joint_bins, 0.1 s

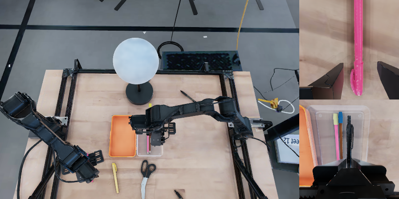R joints 2 125 101 -65 0 -88, -14 -30 76, 0 1 -100, 1 -100 -1, 10. L joints -43 90 45 -44 0 30, -157 286 37, 1 0 -100, -32 95 -1, 39. Camera -295 6 1051, 42 -1 -91, 1 -100 1

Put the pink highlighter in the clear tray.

128 128 121 136 128 129 0 127 135 129 133 129 128 126
